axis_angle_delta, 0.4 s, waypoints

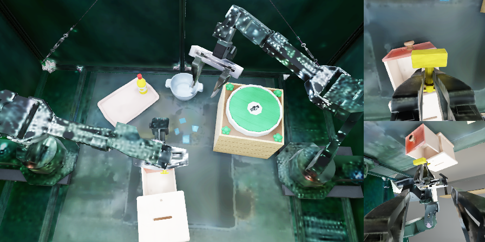R 147 -75 317, -57 31 -76, -49 -87 1, 59. L -37 33 169, 17 -5 -98, 5 -100 6, 10. Camera -232 -27 927, 41 2 -91, 5 -100 1

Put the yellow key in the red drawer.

right position: 0.0 0.0 0.0; gripper: 6.0
left position: -2.5 1.9 -2.3; rotation: 0.19 0.75 0.64 9.7; gripper: 0.0
